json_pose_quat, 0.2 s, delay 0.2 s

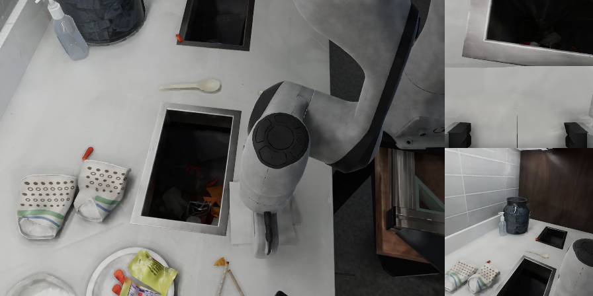R 282 280 12, 1 0 -100, 20 -98 1, 76. Camera 312 501 667, 8 -46 -88, -98 -18 0
{"arm": {"position": [0.282, 0.280, 0.012], "rotation": [0.003, 0.995, 0.098, 0.003], "gripper": 0.076}}

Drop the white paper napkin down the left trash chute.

{"arm": {"position": [0.283, 0.281, 0.009], "rotation": [0.005, 0.995, 0.097, 0.001], "gripper": 0.078}}
